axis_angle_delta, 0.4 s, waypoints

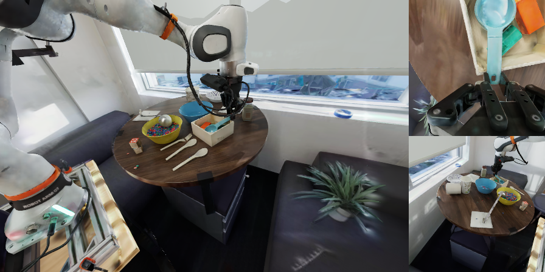R 645 -280 75, 0 0 -100, 34 94 0, 22. Camera 215 -587 373, 52 60 -60, 70 -71 -10

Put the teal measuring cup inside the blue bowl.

position: 0.0 0.0 4.0; rotation: -0.18 -0.17 -0.97 0.5; gripper: 0.0
